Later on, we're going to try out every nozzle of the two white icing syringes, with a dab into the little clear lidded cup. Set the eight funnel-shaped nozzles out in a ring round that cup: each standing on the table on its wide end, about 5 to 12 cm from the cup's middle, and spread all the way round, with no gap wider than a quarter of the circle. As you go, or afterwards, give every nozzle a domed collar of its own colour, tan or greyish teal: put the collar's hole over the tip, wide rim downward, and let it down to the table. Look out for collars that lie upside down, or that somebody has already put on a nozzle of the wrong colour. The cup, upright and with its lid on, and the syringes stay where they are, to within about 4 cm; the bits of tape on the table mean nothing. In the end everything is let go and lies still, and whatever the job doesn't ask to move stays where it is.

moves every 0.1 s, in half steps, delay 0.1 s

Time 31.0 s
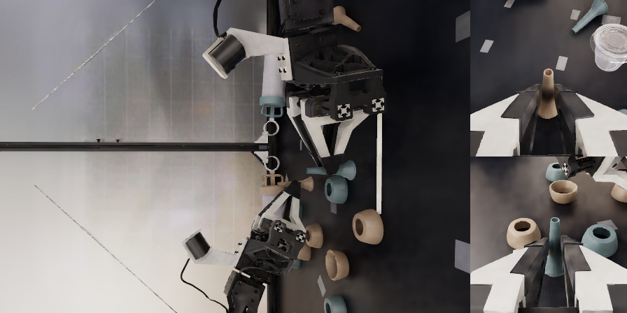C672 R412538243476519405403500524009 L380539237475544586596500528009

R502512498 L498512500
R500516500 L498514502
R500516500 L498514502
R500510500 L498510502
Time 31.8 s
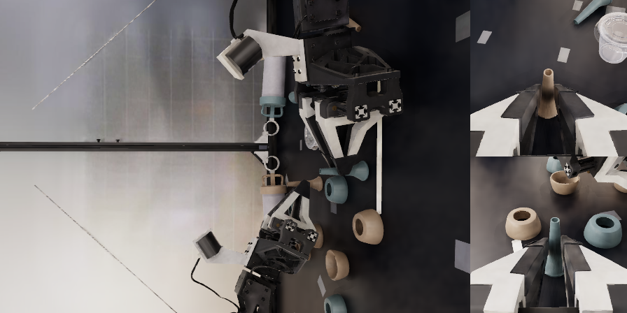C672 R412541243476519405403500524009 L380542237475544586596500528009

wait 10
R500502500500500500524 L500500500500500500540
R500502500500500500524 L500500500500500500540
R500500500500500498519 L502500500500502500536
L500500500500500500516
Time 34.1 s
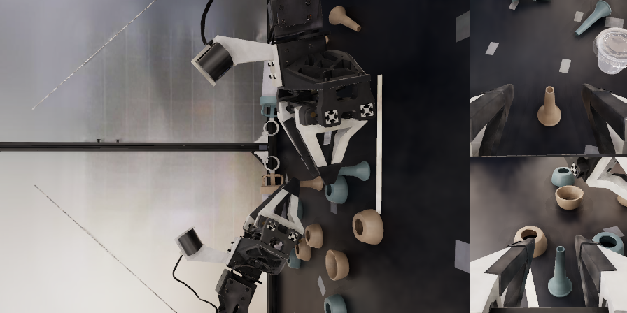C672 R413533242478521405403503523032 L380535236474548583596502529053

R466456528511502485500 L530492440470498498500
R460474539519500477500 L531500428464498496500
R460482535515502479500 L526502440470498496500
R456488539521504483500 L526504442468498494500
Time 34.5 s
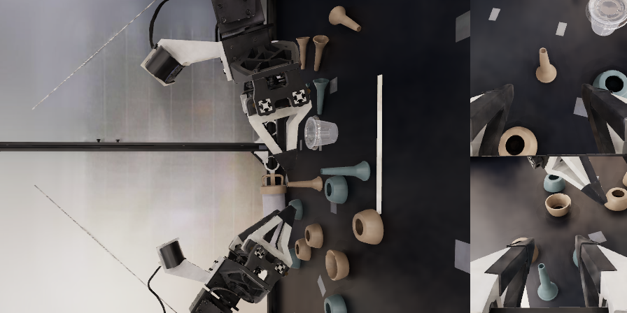C672 R407526246480531407404512524032 L384533227473563573595507529053

R463494545529502484500 L528506436461498490500
R461500547537502484500 L532504430455498487500
R453502545539504485500 L532504430453498487500
R455508541541504487500 L528500440455498485500
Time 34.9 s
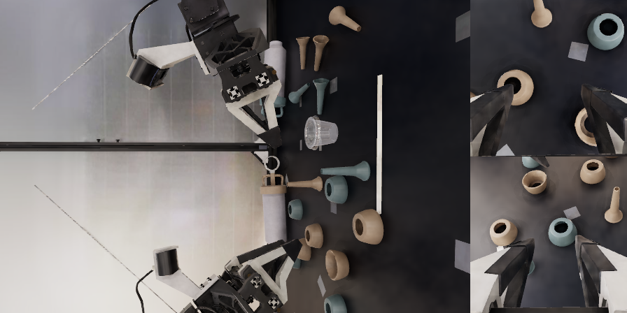C672 R400526253483549415406517529032 L389534216477580556595508529053

R456504533539506489500 L526496444457498485500
R458508529540506493500 L523496448457498483500
R460508527540506493500 L521496453459498483500
R462510525540508495500 L519498457459498481500
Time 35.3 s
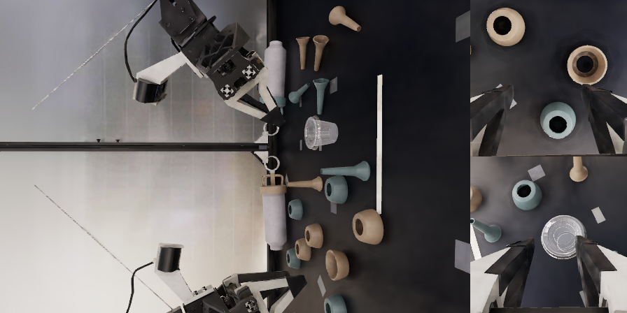C672 R393529260485571431408516536032 L394534206485593532596506528053

R463512522540508497500 L519500459457498481500
R467516522540506499500 L516518465459498481500
R471522520538504498500 L512530469465498482500
R477518514528504498500 L509528477475498488500
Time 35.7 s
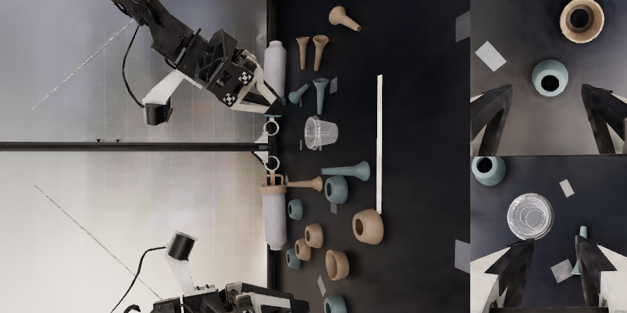C672 R387532265484587453410507544032 L398536198497600506596501527053

R480520507520504499500 L503516488486498493500
R486520505516502499500 L498506496494498496500
R488520503512502499500 L496502498
R488518501510502499500 L496500496
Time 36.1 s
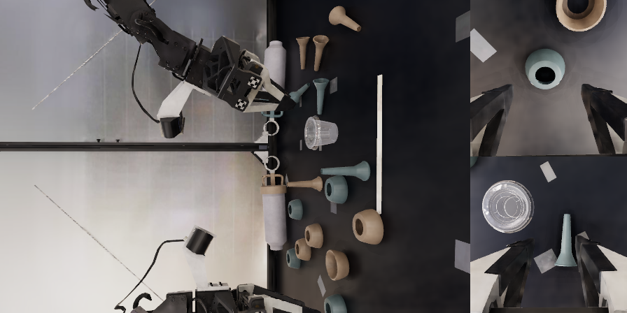C672 R385536267484592463411503546032 L399538197500600501596500528053

R490516501508502499500 L496500498
R490514501508502499500 L496500498
R490514501508504499500 L496500498
R490512501506502502500 L496502498
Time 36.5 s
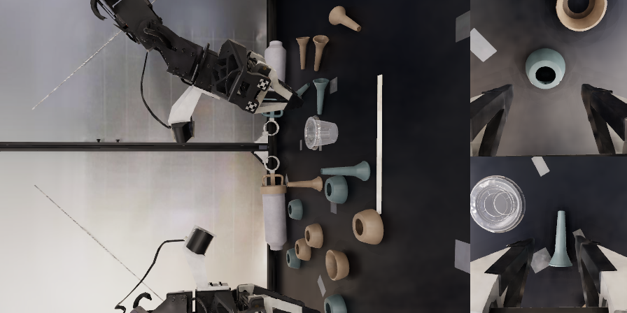C672 R385538268484593467411501546032 L399538197500600501596500528053

R494506498 L496500498
R496502496 L496500498
R496500494 L496500498
R498500494 L496500498
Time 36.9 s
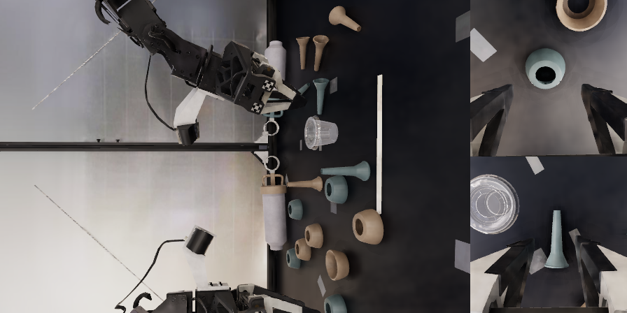C672 R384540268484594470412500547032 L398538197500600501596500528053

R496498496 L496500498
R496498496 L496500498
R496498496 L496500498
R498498496 L496500498
R498498496
R496498496
R498498496
R498498494
R496498496
R498498494
R498498494
R498498494
R496498496
R496498496
R498498494
R498498494
R498498494
R496498494
R496498496
hold
R498498496
R496510498500502500490 L500514500
R496522500502502500490 L500526500
R496528502502502500494 L502532500
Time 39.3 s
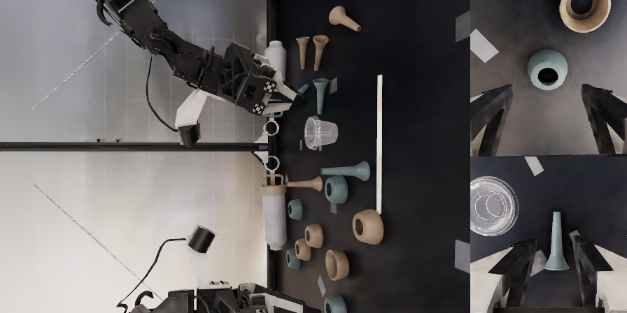C672 R384540268483594470412500547026 L398539197500600501596500528053

R498520502 L504524496
R498518504 L503522492
R498520506 L503522492
R500522506 L505524492
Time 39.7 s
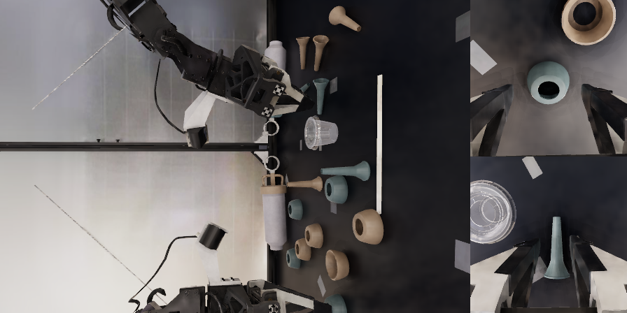C672 R383543267483594469412500548023 L398543198500600501596500528053

R501522508 L505522492
R501522508 L505522492
R501522508 L503522490
R501516508 L505516490
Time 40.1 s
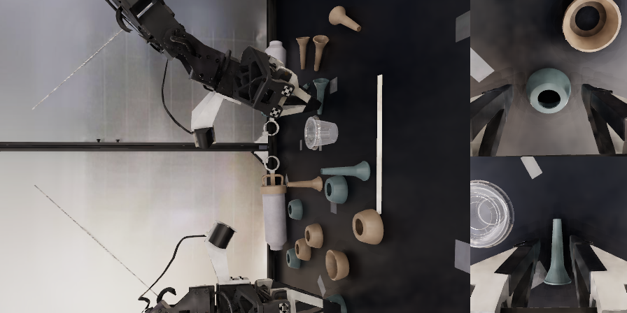C672 R383546267483594469412500548023 L398546198500600501596500528053

R500510506 L503510492
R501508508 L505506490
R501508508 L505506490
R501506508 L505506490
R501506508 L505506490
R501506508 L505506490
R501506508 L505506492
R501506508 L503504492
R501506508 L503504492
R500506506 L503504492
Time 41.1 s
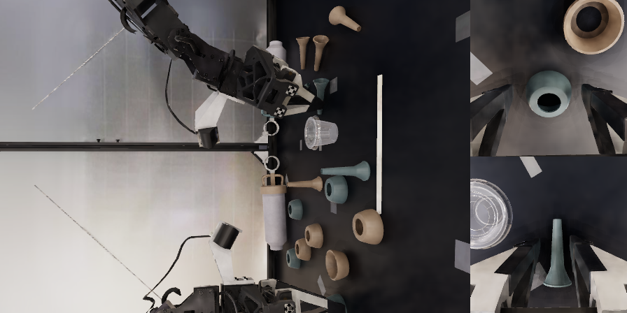C672 R383547267483594470412500548023 L398547198500600501596500528053

R498504504 L503504492
L503504492
L504504494
L504502496
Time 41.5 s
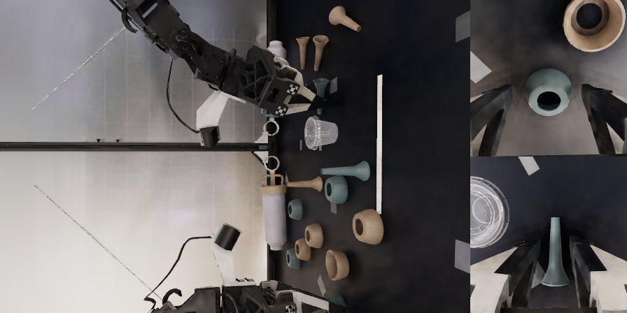C672 R383547268483594470412500548023 L398547197500600501596500528053

hold
hold
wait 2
R502500500500500500478 L500500500500500500474
R500502500500500500478 L500500500500500500474
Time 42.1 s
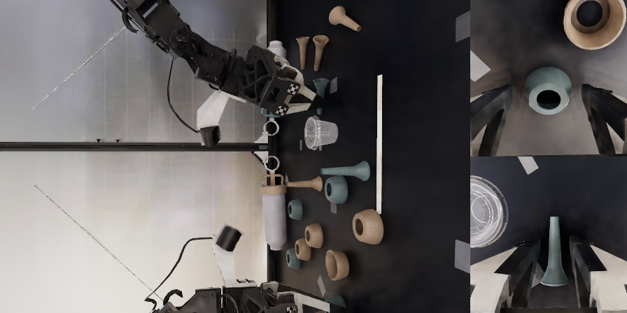C672 R383547268483594470412500548017 L398547197500600500596500528048

R500500500500500500490 L500500500500500500484
R500500500500500500493 L500500500500500500491
R500500500500500500493 L500500500500500500491
R500500500500500500493 L500500500500500500492
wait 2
R498474496 L499472508
R495450492500498500493 L497444516500502500490
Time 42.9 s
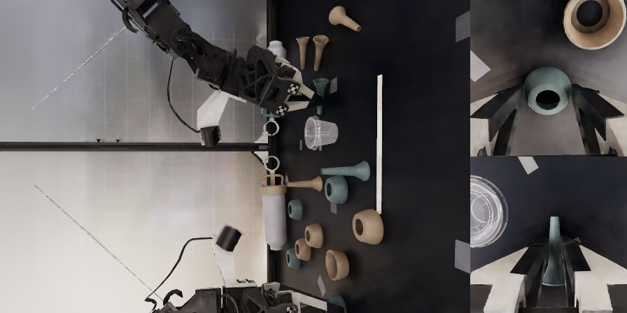C672 R383547268483594471412499548009 L398547197500600500596500528036

R495440514498490500493 L503428540502510502490
R492438535494484500493 L510426557504516502490
R491446553494482500493 L520432565504520502490
R494460567496482498493 L525438571504522502490
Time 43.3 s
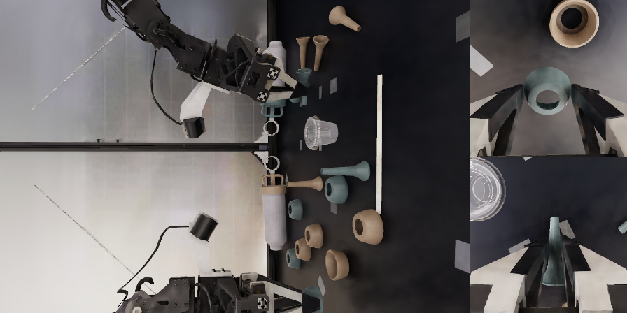C672 R382540274486594470408499540009 L400536203501600499597499522036

R499468572496482498493 L527442576502526502490
R498472568496484498493 L527452574502526502490
R498480564498484498493 L527462576502526502490
R500484560498482498493 L525466581502526500490
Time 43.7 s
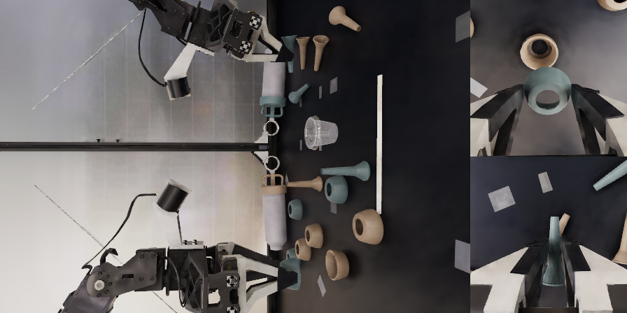C672 R381536285489594469405499530009 L403529213500600499599500510036

R500486560498482498493 L526468587502526500490
R500490538498490498493 L518478559502516500490
R500508530498494498493 L520482561502518502490
R502526528498492498493 L523486571502522502490
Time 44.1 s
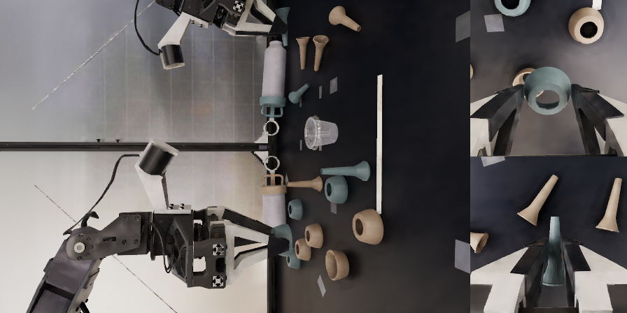C672 R381534294493594467402500521009 L407526224500600499600500498036

R502534528498490500493 L525486579504524500490
R497526522 L522486563504518500490
R501516510 L515496551504514500490
R502510504 L513504543504512502490
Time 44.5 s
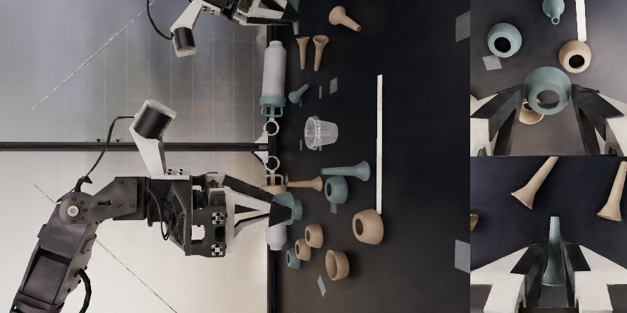C672 R380539299494594466401499516009 L409526235500600499599500486036

R502506500 L515506539504512500490
R502504500 L514504537504510500490
R502506500 L510500531504508502490
R502506500 L510498527504506502490
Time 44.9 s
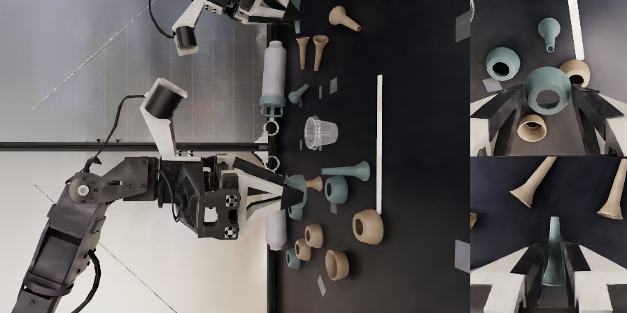C672 R380539299494594466401499516009 L411529239500600498598499481036

R502504500 L510496525504506500490
L510496525504508500490
R502504500 L510496525504506500490
R502504500 L510494523504506500490
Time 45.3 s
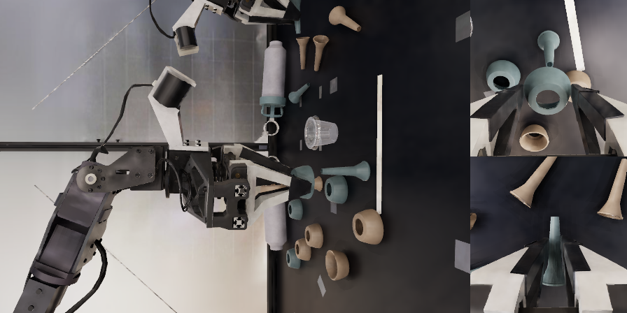C672 R380539299494594466401499516009 L411531242500600498598499478036

L509490519506504500490
L507486514506504500490
R504504500 L505488512
L507488510
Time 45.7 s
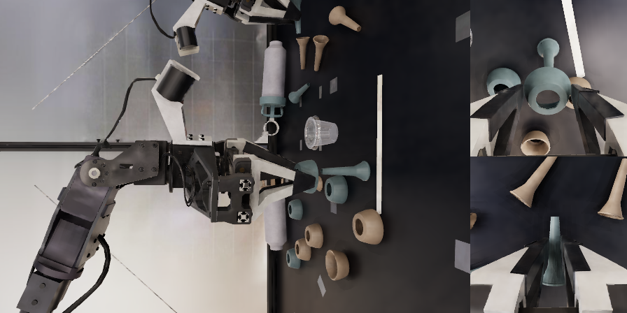C672 R380539299494594466401499516009 L412532243500600498597499477036

L507488510
L507486510
L507486510
L505486510
L507486510
L507488510
L507488510
L507488510
L507488510
L507488510
L505488510
L502488506
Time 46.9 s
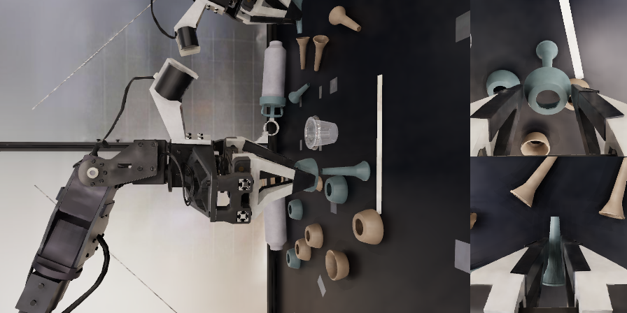C672 R381540299494594466401500516009 L413531244500600499597499476036

L500492504
L500492504
L500492504
L500492504
L500492502
L500492502
L498494500
L500494502
L500494502
R500508500 L500510502
R500516500 L500524502
R502522502 L500532500
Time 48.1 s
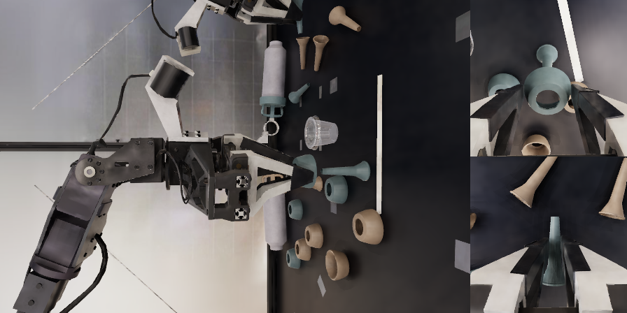C672 R381541299494594466401499516009 L413531246500600502597500476036

R502518500 L502538494
R500514502 L501534490
R500514500 L501524490
R502516500 L501518490
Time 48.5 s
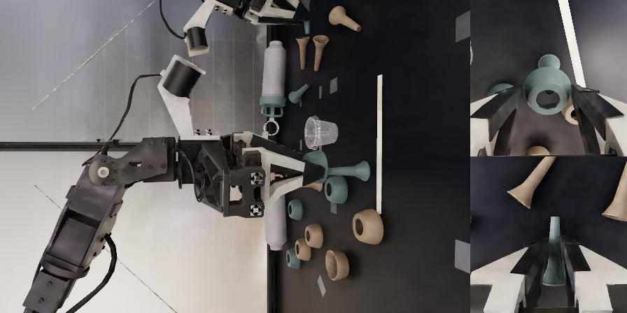C672 R381543299494594466401499516009 L412534246500600503597501476036

R502518502 L501516490
R500518502 L501516490
R500516500 L501516490
R500512500 L501514490
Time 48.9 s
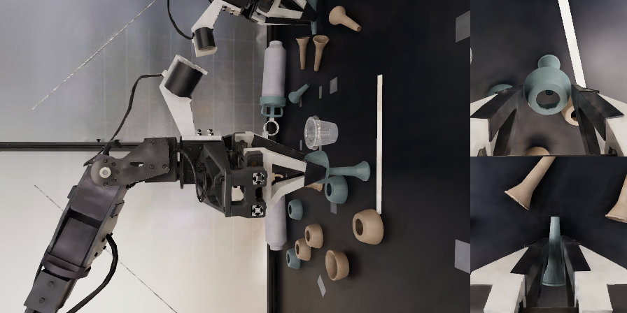C672 R381546299494594466401499516009 L412534246500600503597501476036

R502506502 L501514490
R502504502 L501514490
R500502502 L501516490
L501512492
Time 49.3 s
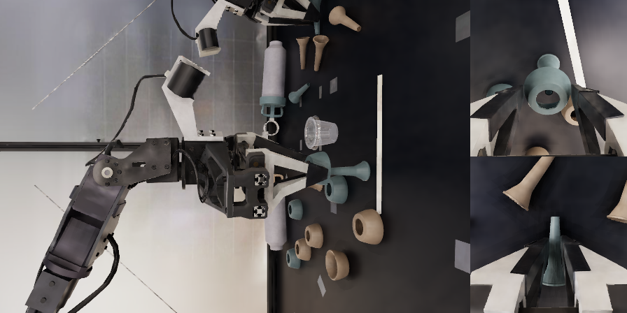C672 R381547299494594466401500516009 L413535245500600502597500476036

L500506496
hold
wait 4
R500500500500500498525 L500516500
R500500500500500498525 L502530500
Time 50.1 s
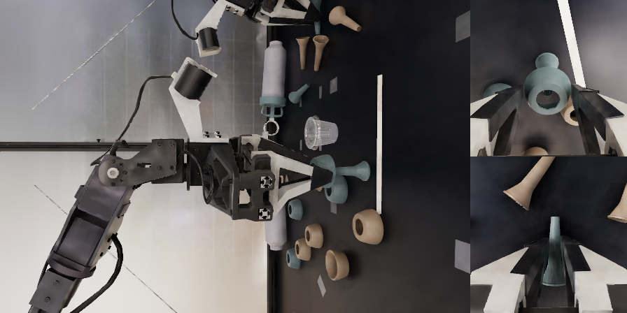C672 R381547299494594466401500516011 L413536245500600501597500476036

R500500500500500500519 L500536500
L500532500
L500528500
L500516502
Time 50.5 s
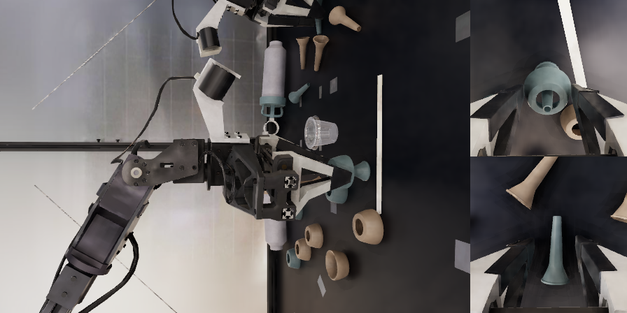C672 R381547299495594466401500515032 L413542244500600500597500476036

L500514500
L500514500
L500516500
L500518500
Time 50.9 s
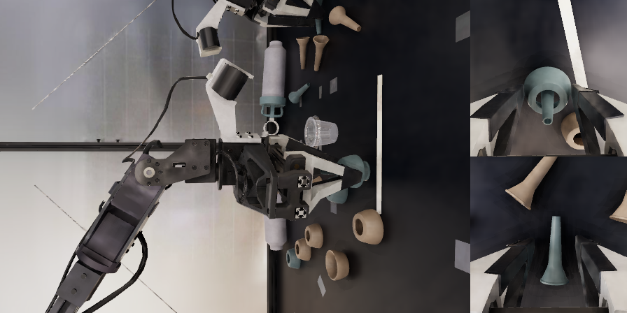C672 R381547299495594466401500515032 L413545245500600500597500476036

L500516500
L502510500
L500504500
hold
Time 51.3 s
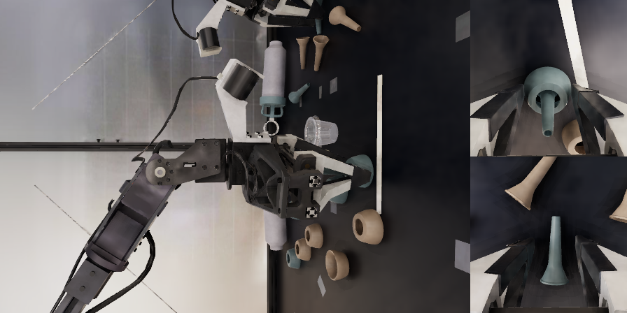C672 R381547299495594466401500515032 L413547245500600500597500476036

hold
hold
R496476496504500500500 L502500500500500500519
R491448491508500499500 L500500500500500500519
R491446489520500499500 L498470506500500500513
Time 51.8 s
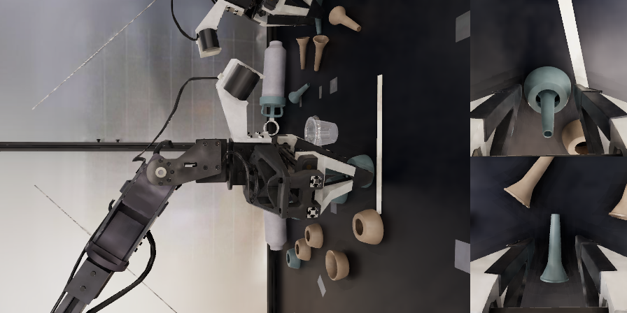C672 R381546299495595469401501517032 L413547245500600500597500476046

R495456492532496498500 L499442510
R498472496538494496500 L482424499502512502500
R498482498538494496500 L465414486504522502500
R496488500532496496500 L459424483506522502500
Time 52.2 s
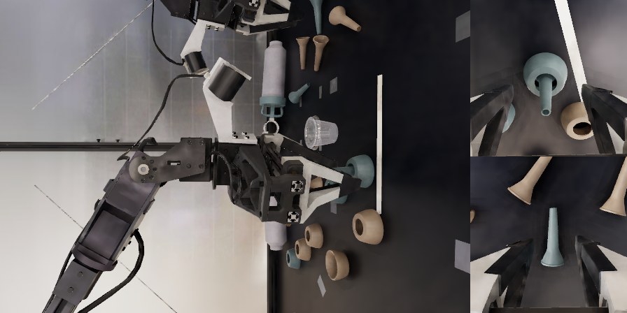C672 R380540299498599487401501517032 L412541243501600498596499470053

R498486498532498496500 L448446465504524502500
R498486498534498496500 L443466450504530502500
R498488498528498496500 L449476453502526502500
R500486496530498496500 L443480456504526502500
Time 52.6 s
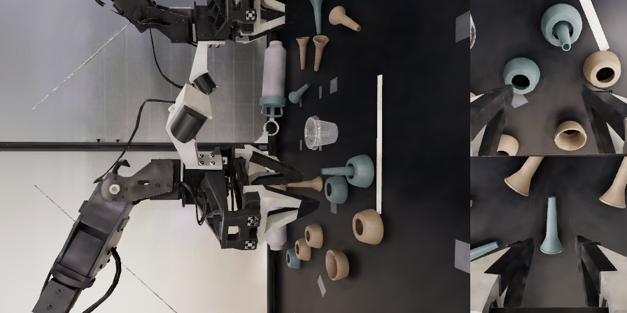C672 R380538300502600509401501517032 L403534236500600499588499452054

R498484498536498496500 L439482454504532502500
R500486498528498496500 L454484465502524502500
R502486500530498496500 L448484463502524502500
R500484502534498496500 L445486455502532502500
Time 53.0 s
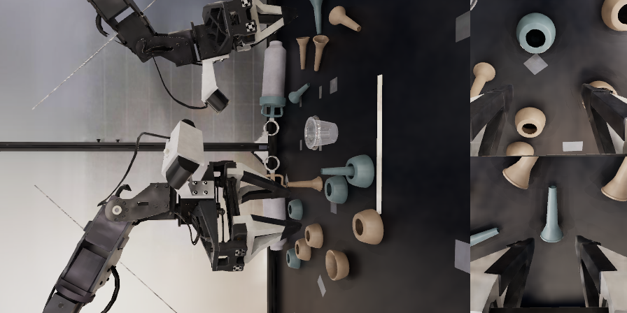C672 R380537300505597526401501517032 L396533230500600499578499438054

R502486502528498496500 L453486463502524500500
R502500502526498496500 L448488463502522500500
R502512504524498498500 L453490463502524500500
R500514504524498498500 L456490465502524502500
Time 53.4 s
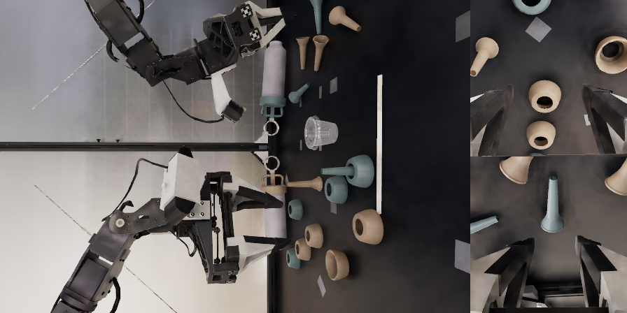C672 R381538301508590542402501517032 L388532223500600499565499424054

R502506500514498499500 L462502472502516502500
R500498496 L475512482502512502500
R498492496 L481518487502508500500
R498492496 L485516487500506500500
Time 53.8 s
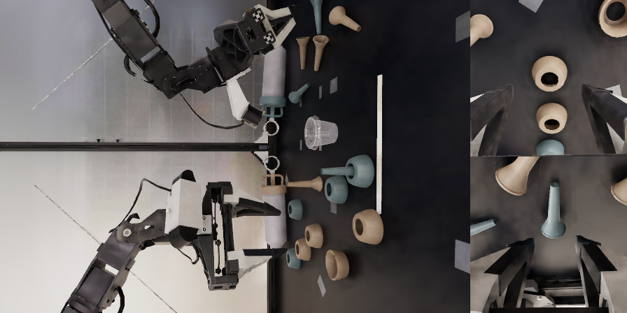C672 R381540302509586550401500517032 L383533219500600500556500417054

R500492496 L487518489
R500492496 L487518489498502500500
R500492496 L487518491500504500500
R500492496 L489518491
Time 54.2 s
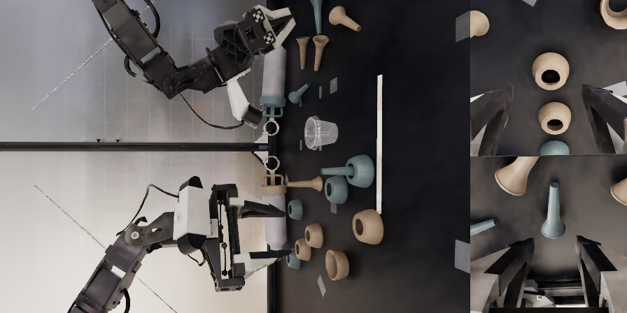C672 R381540302509586550401500517032 L381536218500600501553501415054

R500492496 L489518489498502500500
R500492496 L493514490
R500492496 L496506494
R500492498 L496504494
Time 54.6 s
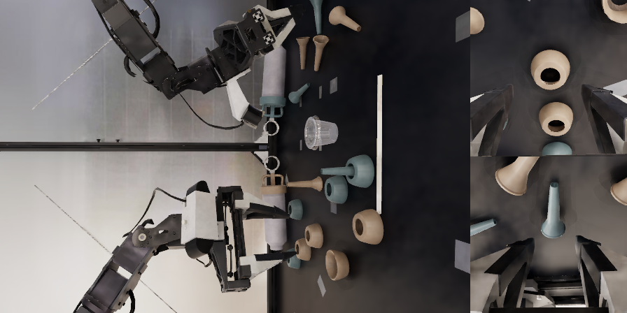C672 R381540302509586550401500517032 L380538217499600501551501414054

R498494496 L496504494
R498494496 L496504494
R500492498 L496504494
R500492498 L498504494
R500494498 L496504496
R500494498 L496504496
R500494498 L496504494
R500494498 L496502496
R500494498 L498504496
R500494498 L496502496
R500494498 L496502496
R500492498 L496502496
R500494498 L496502496
R500492498 L498504496
R500494498 L496502496
R500494498
R500494498
R500494498
R500492498
R500494498
R498494496
R498496498
R498496498
R498496498
R500508500498502500500 L500514500
R502520500 L500524500
R502526502498504500500 L502530498
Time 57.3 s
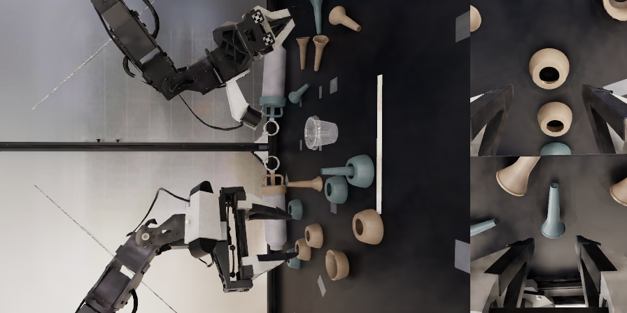C672 R381540301508587549401500517032 L379539217499600500552501415054

R502522506 L504522498
R503518508 L504520496
R503520510 L502520496
R503520510 L502520498
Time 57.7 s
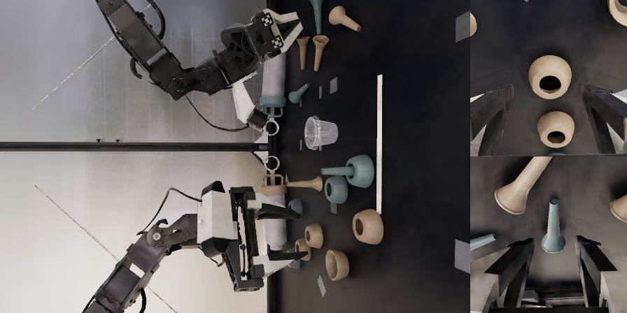C672 R381543301508587548402499517032 L379543217499600501552501414054

R503520510 L502520498
R503520510 L502520496
R503518508 L504518496
R501512508 L504512496
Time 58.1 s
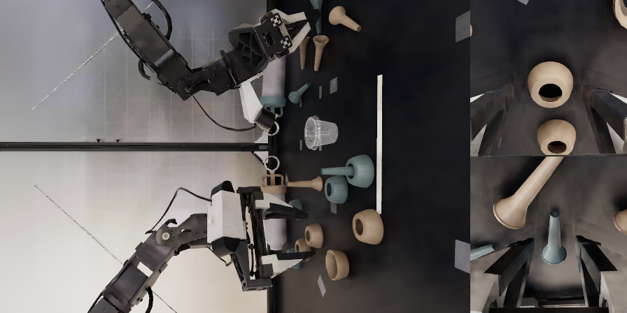C672 R381546301508587548402499517032 L379546217499600501552501415054

R503508508 L504508496
R501506510 L504504496
R503504510 L502502498
R503504510 L502502496
R501504508 L502502496
R501504508 L502502498
R503504508 L504502498
R503502508 L504502498
R501502508 L504502498
R503502508 L504502498
R503502508 L504502498
R501502508 L504502498
R501504508 L504502498
R503502508 L502502498
R501502508 L502502496
R501502508 L502502498
R501502508 L504502498
R503502508 L504502498
R501502508 L502502498
R501502508
R500502506 L502502496
R500502506 L504502498
R500502506 L504502498
R500502506 L504502498
R500502506502502500468 L502504498500500498473
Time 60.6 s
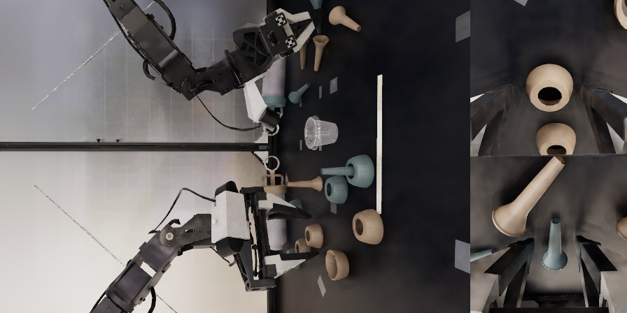C672 R381547301508587549402499518032 L379547216499600500552501415054

R500502506502502500468 L502504496500500498473
R500502504502502498481 L504502498500500498484
R500502504502502498492 L504502498500500500492
R500502504502500498492 L502502498500500500492
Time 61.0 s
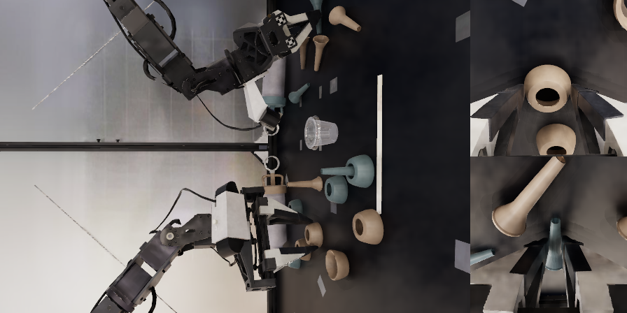C672 R381547301508587549402499518009 L379547216500600501552501414036

R500502504500500500492 L502500498500500500492
L504502498
hold
R500502504
R500502504
hold
R498474496
R495450490498500500492
R501442480482496507492
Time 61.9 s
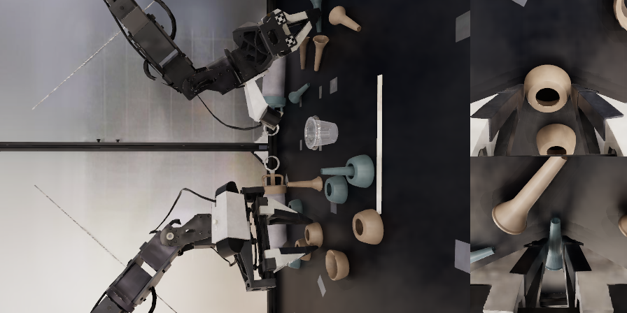C672 R382545302509586551402500518009 L379547216500600501552501414036

R504442470465494512492
R512458467455492515492
R518470471455490515492
R520476469455490515492
